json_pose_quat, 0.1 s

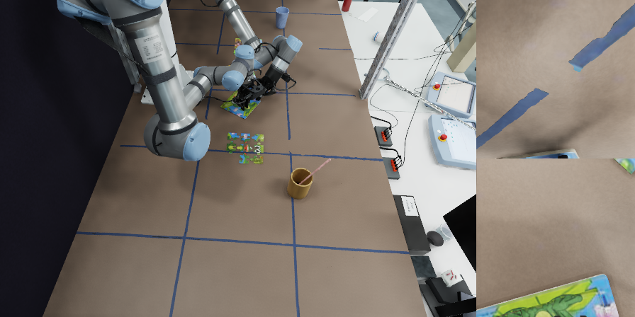R 382 -147 26, 0 1 -100, -74 -67 0, 21. L 450 -77 19, -49 -43 -76, 66 -75 0, 0. Camera 408 -1134 1004, -3 57 -82, 100 5 0
{"right": {"position": [0.382, -0.147, 0.026], "rotation": [0.002, -0.914, 0.405, 0.003], "gripper": 0.021}, "left": {"position": [0.450, -0.077, 0.019], "rotation": [0.124, 0.878, 0.328, -0.325], "gripper": 0.000}}

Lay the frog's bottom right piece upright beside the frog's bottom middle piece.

{"right": {"position": [0.390, -0.078, 0.023], "rotation": [-0.002, -0.961, 0.275, 0.002]}, "left": {"position": [0.449, -0.074, 0.015], "rotation": [0.120, 0.878, 0.330, -0.325]}}
